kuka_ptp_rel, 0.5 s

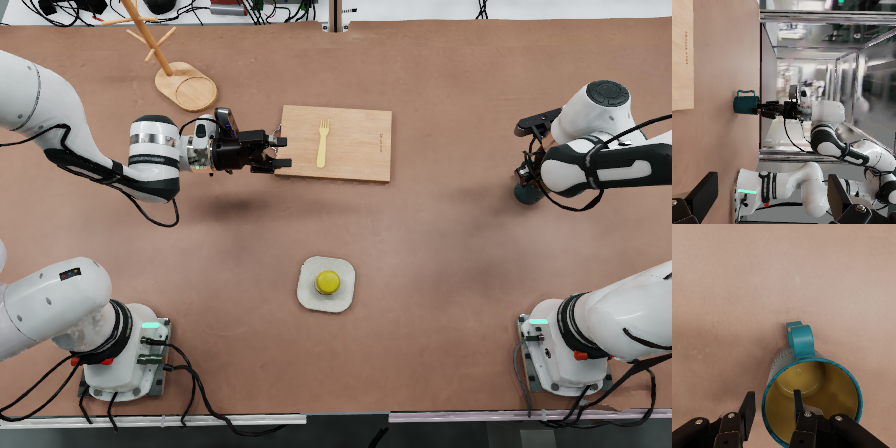R joints 24 -11 -19 -162 -15 152 3, 362 -490 94, 2 -6 -100, 27 -96 6, 37. L joints 28 26 -49 -142 -100 114 74, 382 121 210, 0 -100 1, 0 1 100, 89. Camera -108 18 1029, 36 0 -93, -1 -100 0

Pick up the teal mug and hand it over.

R: PTP_REL {A1 -0.05, A2 0.75, A3 0.04, A4 -0.26, A5 0.24, A6 1.23, A7 -0.31}
R: GRIP(0.0)
